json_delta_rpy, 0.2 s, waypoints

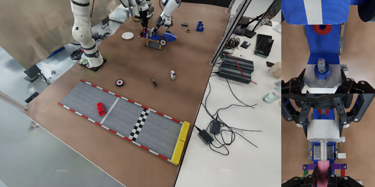R 270 2 164, 27 -5 -96, 10 -99 8, 22. L 354 9 151, -49 -5 -87, 9 -100 1, 65. Camera 846 -1128 869, -28 48 -83, 87 49 -2

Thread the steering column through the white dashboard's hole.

{"right": {"rotation": {"roll": -0.1, "pitch": -0.1, "yaw": 0.0}, "grip": 0.04}, "left": {"grip": 0.36}}
